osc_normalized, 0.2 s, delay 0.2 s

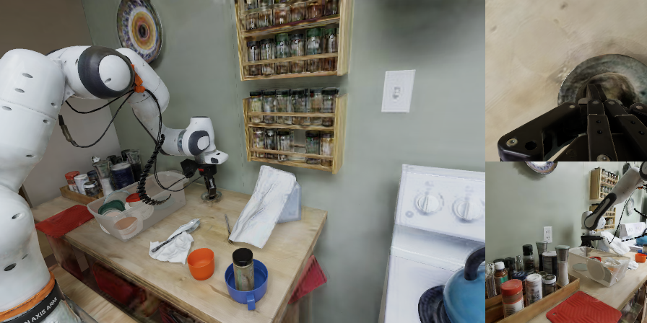R 634 40 16, 0 0 -100, 63 78 -1, 0. Camera -64 -598 518, 78 52 -35, 53 -85 -8

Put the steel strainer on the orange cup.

[-0.001, 0.002, 0.002, 0.000, 0.000, 0.000, 1.00]
